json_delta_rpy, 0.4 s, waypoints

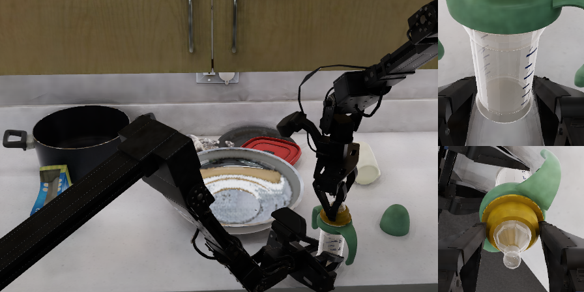R 419 -213 129, -1 -1 -100, 87 -49 -1, 43. L 416 -213 23, 55 -80 -25, -82 -57 0, 46. Camera -293 24 670, 87 -3 -49, -3 -100 0

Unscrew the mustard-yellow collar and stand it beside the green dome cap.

{"right": {"position": {"x": 0.7, "y": 1.4, "z": 1.7}, "rotation": {"roll": 0.0, "pitch": -0.2, "yaw": 54.6}, "grip": 0.00}, "left": {"position": {"x": 2.7, "y": 2.4, "z": 0.0}, "rotation": {"roll": 0.1, "pitch": 0.0, "yaw": 0.3}, "grip": 0.00}}
